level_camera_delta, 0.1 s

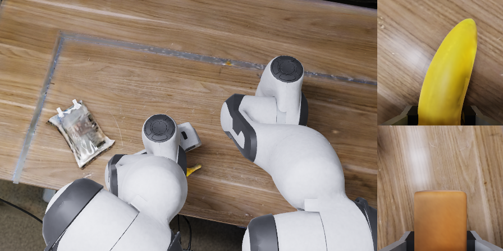R 206 1185 409, 0 100 0, 35 0 94, 38. L -63 1260 304, 0 100 1, 91 0 41, 36. Camera 1285, 0 95 30, 100 0 0

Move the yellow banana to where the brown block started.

R500500500500500500462 L495498489500501500464
